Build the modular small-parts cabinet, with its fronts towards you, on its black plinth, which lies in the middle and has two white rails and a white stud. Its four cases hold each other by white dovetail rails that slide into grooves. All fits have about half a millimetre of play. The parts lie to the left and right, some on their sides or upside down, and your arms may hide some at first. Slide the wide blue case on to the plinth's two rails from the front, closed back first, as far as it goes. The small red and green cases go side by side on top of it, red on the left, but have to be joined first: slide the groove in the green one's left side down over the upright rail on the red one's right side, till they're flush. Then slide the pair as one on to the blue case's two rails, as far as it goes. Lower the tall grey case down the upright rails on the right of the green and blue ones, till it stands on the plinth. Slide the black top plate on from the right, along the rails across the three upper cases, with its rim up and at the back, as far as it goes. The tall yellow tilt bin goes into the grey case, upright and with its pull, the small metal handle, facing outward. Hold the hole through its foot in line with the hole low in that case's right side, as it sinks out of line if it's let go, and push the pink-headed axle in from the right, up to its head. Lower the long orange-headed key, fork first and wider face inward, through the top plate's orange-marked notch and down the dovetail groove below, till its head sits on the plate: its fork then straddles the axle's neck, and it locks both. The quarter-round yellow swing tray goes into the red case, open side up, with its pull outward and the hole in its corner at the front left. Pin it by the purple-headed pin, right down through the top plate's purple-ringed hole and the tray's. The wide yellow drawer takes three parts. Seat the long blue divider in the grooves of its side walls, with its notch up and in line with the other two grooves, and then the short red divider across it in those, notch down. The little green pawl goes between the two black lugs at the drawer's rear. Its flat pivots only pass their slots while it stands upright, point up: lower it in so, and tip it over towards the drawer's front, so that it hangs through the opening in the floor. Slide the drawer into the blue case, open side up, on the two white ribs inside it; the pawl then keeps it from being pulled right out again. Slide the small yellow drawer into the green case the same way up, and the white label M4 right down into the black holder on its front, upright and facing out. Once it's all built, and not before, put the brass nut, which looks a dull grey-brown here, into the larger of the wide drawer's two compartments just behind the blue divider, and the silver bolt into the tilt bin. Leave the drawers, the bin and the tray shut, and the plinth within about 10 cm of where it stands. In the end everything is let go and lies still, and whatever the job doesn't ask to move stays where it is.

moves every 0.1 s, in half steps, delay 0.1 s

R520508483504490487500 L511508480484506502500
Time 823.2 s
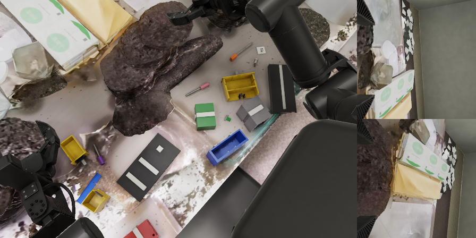C572 R496660395429558539548501588108e593643313 L400657297442525578580502560108e492654185

R536516465507480476500 L522516460469514503500
R547520460508476469500 L525510452466516506500e444476434
R547524457508474469500 L526512453466516506500e442472439
R547522457508474469500 L526514453463518506500
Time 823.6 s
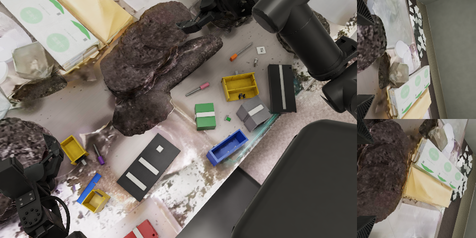C572 R504663388435569531533488594108e603637317 L405661288449542575586517549108e484651176

R549524455508474466500 L528514454465518505500
R549522455508474469500 L525510454466516506500
R547522457508474469500 L526512456465516505500
R547524454507474470500 L526512456465518505500
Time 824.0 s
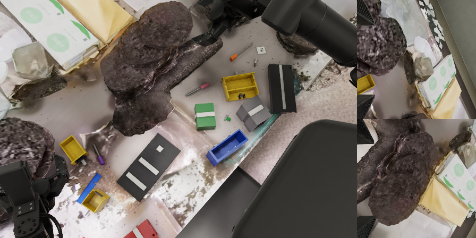C572 R514667379447581525511478597108e614627323 L410665278457560567590529532108e473643167

R549522455507472470500 L525510454466520506500
R549524455504472470500 L526514453466520503500
R549522458502472472500 L526514453466520503500
R547522457501470473500 L525512454467522502500
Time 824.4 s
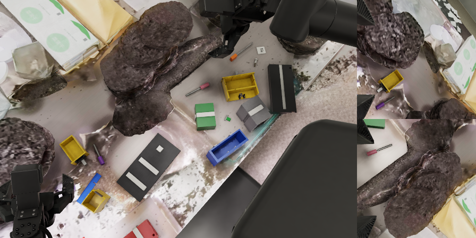C572 R523671370460590518487475596108e622614328 L416669267464575556592537511108e461632161

R550522457501468473500 L526514453469524500500
R552522455498468473500 L525514452470526499500
R553522457498468473500 L526516450469526498500
R550520460497468475500 L523514450472526498500
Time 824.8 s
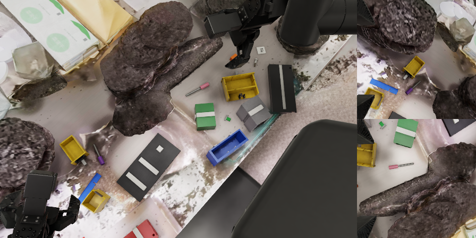C572 R533675361473596510461480590108e626601331 L421672257474587543593535486108e451618157

R550522457497468475500 L526514453472528495500
R549520458497470475500 L525516452472528495500
R547518457495468476500 L520516453474528495500
R546518458497468477500 L520518450473528493500
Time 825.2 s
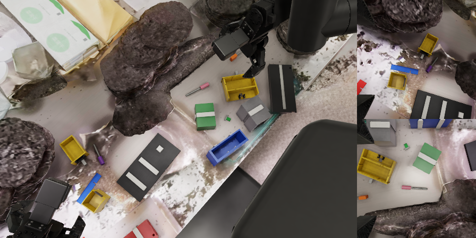C572 R543679352490599502439492579108e628593333 L428676248487595529588525460108e445605154

R547518462497470477500 L519516449473526493500
R528512474497482486500 L512510470484514496500
R508504491499496496500 L509510473486512497500
L514510469483518495500
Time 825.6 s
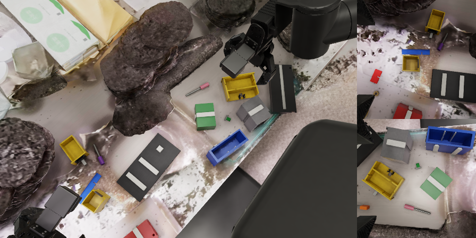C572 R549681347500600500428500570108e628591333 L431678240493598516582515445108e444599153

L514512469484516496500
L504506482490508499500
L508506486491508497500
L505506486491508497500
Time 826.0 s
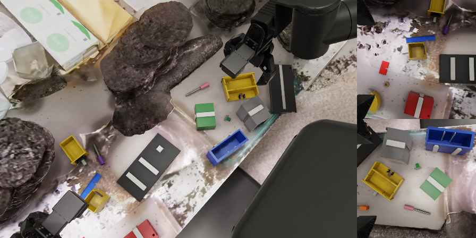C572 R549681347500600500429500570108e628591333 L433679235497600508577507437108e444598153

L507506484491508497500
L505504486493508499500
L505504486494508497500
L505506486494506497500
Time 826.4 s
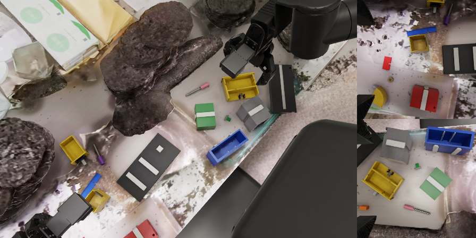C572 R549681347500600500429500570108e628591333 L435680232499600503573503432108e444598153

L503506486493506499500
L503504491496504499500
hold
hold
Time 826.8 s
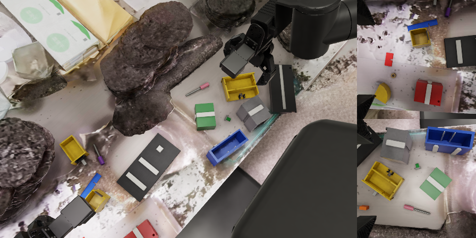C572 R549681347500600500429500570108e628590333 L436681231500600500572500430108e443598153

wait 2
R507518479497502503494 L514492517501490493500
R512538456494506506494 L532484533501482484500
R519538454494506503495 L532482539504484484500
R519538452493506504491 L530482538504482484494
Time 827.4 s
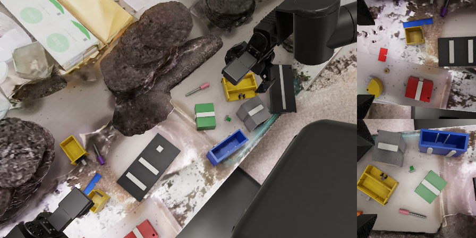C572 R550687340496600497431500572103e629588333 L441679235509600501578494437108e442601157

R518542450493506507493 L535480539504478482494
R519538454494504506495 L532482539504482484495
R520540450493504504492 L530482538503482483500
R520546445493506504493 L536480540503480480500
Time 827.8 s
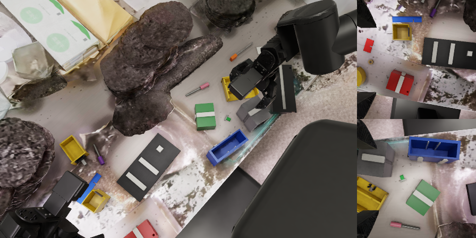C572 R552695331490599493435498576096e629586333 L448676242521598505585484449102e441606163

R519542449493506504495 L530480538503482483500
R518542447492506506491 L530482538503482483500
R519544446492506506493 L536480540501480482500
R522542452493506504495 L532482536503486480500
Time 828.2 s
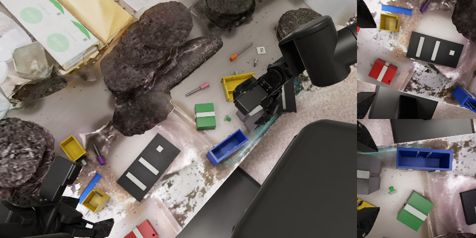C572 R555703321484598489438499579086e630587332 L455672249533594509588473461102e440610170

R515524473 L516490521500490492500
R516528469496504501493 L520488522498484490500e464428526
R515540456494506506493 L537484533495478482500e455412537
R519542449492506506494 L537470542497474480500e458418543
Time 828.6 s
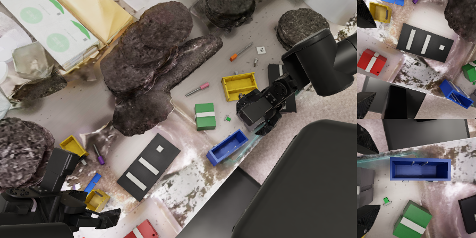C572 R557709313480597487441499581080e631589331 L458673253540591511587466465102e439610175

R515524473496504501500 L553454557495468473500e465434553
R508508491 L563444570495462465500e474454561
L555448561498470470500e480464550
L552448564495470470500e485476547
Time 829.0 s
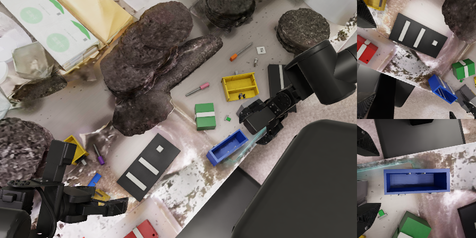C572 R558712310479597485442500582078e632591330 L466669259550585515586453478102e435603180

L543458559495472473500e491484541
L533472546495478476500
L510492521497490489500
L509496514498494493500
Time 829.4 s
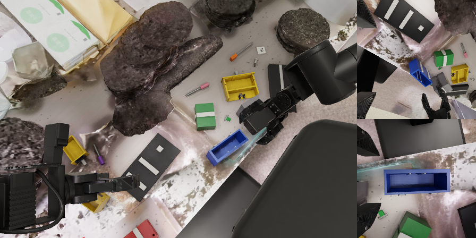C572 R558712310479597485442500582078e632591330 L473663268560577521580440492102e433600186

L516492515497494492500e493476507
L516494515497494492500e492472506
L509496511497494494500
L507498510497494494500
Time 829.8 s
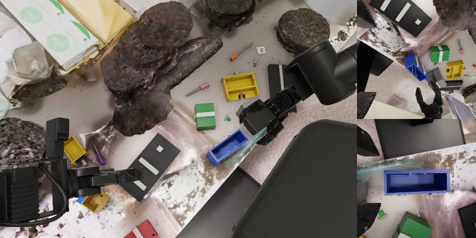C572 R558712310479597485442500582078e632591330 L476661271563574523576435496102e432598188

L509498508500496494500
L510496510500496494500e496482501
L511496508498496493500e496480501
L506498503
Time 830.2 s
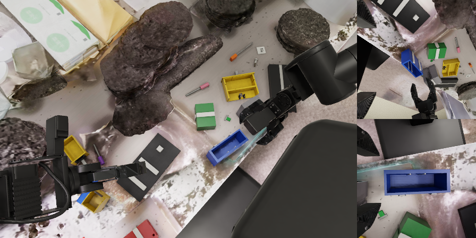C572 R558712310479597485442500582078e632591330 L478660274566571525573432499102e432596188

hold
hold
hold
hold
R494522497500500500488
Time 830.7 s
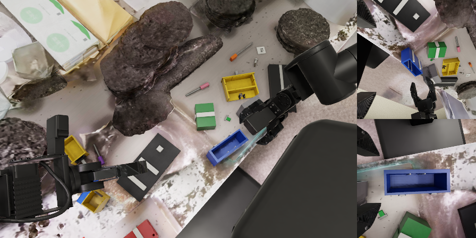C572 R558712310479597485442500582078e632593329 L478660274566571525573432499102e432595188

R489542495500500500488
R491552489497500500491
R491546492
R493538493
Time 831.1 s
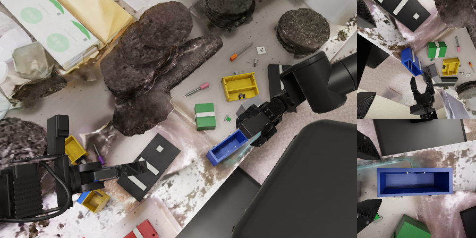C572 R556721309479597485442500581067e633602326 L478660274566571525573432499102e432595188

R493530493
R497516497
R499514499
R499516499
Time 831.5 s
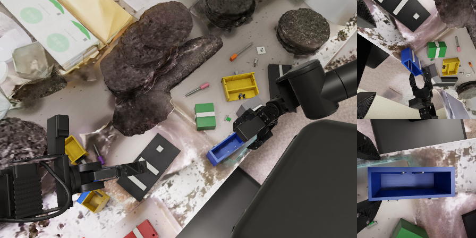C572 R555725308478597485442499581067e633608323 L478660274566571525573432499102e432595188

R499518496
R497516497
R497516497
R497514497
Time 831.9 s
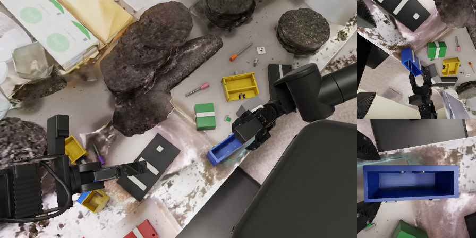C572 R554728307478597485442500581067e633610322 L478660274566571525573432499102e432595188

R500512497
R500506500500500500460
R500502500499500499460
R500502500500500500460
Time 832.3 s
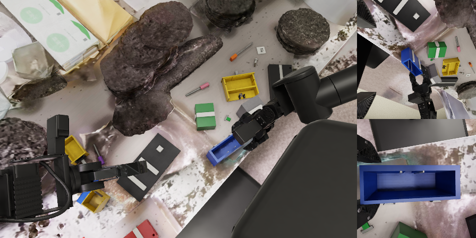C572 R554729307479597485442500581048e632612321 L478660274566571525573432499102e432595188

R500502500500500500460
R503500500500500500460
R503500500500500500460
hold
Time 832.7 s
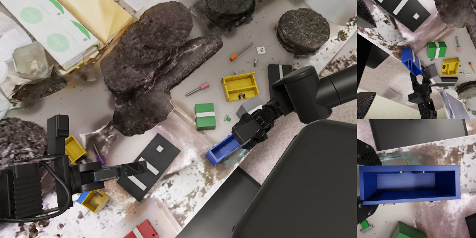C572 R554729307478596485442500582048e632611321 L478660274566571525573432499102e432596189

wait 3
R484478496501492504490 L518518507
R469454492503484508490 L534536514
R450446488506476514490 L547546509
R439450488507472518490 L544544509
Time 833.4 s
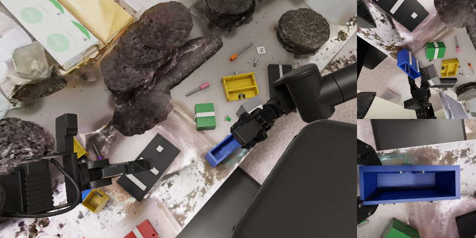C572 R549723306475596486434494575048e632609323 L483666277566571525573432500102e432598190

R457468489504482513490 L531530505
R459468491503482511490 L516512498
R447460488506474514490 L503502497
R455466489504482513490
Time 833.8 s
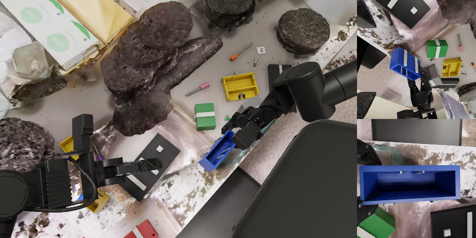C572 R540716304468594484424485563048e631608324 L487669277566571525573432500102e433601192

R457468489504482513490
R447462488506474517490
R456468491504480513490
R457468492504482513490 Le497490497
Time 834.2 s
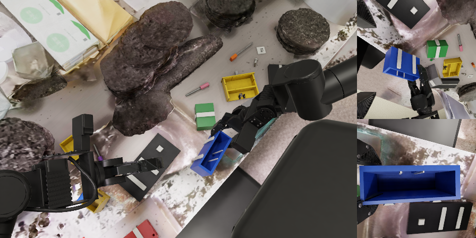C572 R532710303463591483418476551048e630608325 L487669277566571525573432500102e433600192

R445458488506476517490 Le496488499
R456466491506482514490
R456466491507482513490
R447460485509476517490
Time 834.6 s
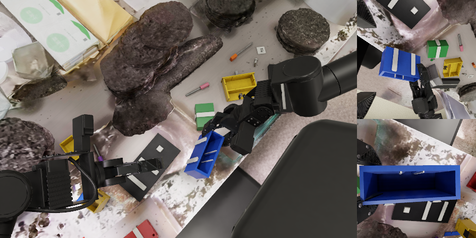C572 R524703301458589481414467538048e628609326 L487670277566571525573432500102e433599192

R452464489506482514490
R455466492507482513490
R445460488512478517490
R456468491509484514490
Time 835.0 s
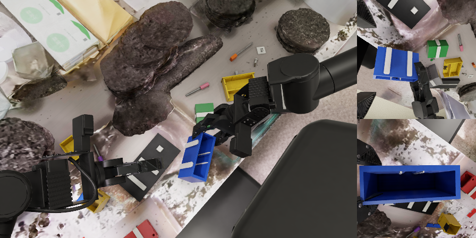C572 R513696299451585480413455522048e626611327 L487669277566571525573432500102e433599192

R456466491509484514490
R446460490512478517490
R456468494509484514490
R456468494509484514490
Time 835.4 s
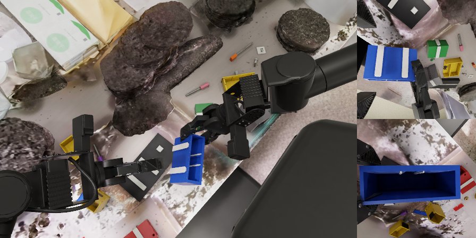C572 R505689297446581479416446508048e623614327 L487669277566571525573432500102e433599192

R446460490512478517490
R455466492509484514490
R459468496509486514490
R457468492510482515490
